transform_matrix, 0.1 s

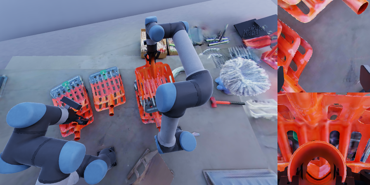R 639 -269 232, -43 -2 -90, -4 -100 5, 26. L 330 300 326, 2 0 -100, -68 -73 -2, 85. Camera 209 -26 897, 29 -8 -95, -27 -96 0
right matrix: 0.903 -0.044 -0.428 0.639 -0.061 -0.998 -0.024 -0.269 -0.426 0.048 -0.903 0.232; gripper: 0.026
left matrix: 0.730 -0.683 0.022 0.330 -0.683 -0.730 0.002 0.300 0.015 -0.017 -1.000 0.326; gripper: 0.085

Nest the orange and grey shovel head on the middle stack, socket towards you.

right matrix: 0.905 -0.044 -0.424 0.638 -0.061 -0.998 -0.026 -0.270 -0.422 0.049 -0.905 0.241; gripper: 0.000
